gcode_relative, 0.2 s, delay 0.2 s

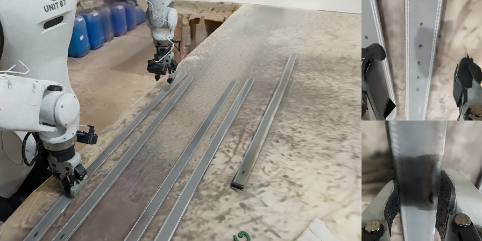R 251 -180 16, 0 0 -100, 99 13 0, 30. L 205 422 62, 1 1 -100, -99 -11 -1, 49. Camera 759 -579 606, -36 75 -55, 90 43 0

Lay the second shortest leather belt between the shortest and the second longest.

T1 G91 G1 X-0.1 Y-0.5 Z0.5 A0.0 B0.0 C0.0 S18.9
T2 G91 G1 X0.7 Y0.2 Z-7.6 A0.0 B0.0 C0.0 S48.9
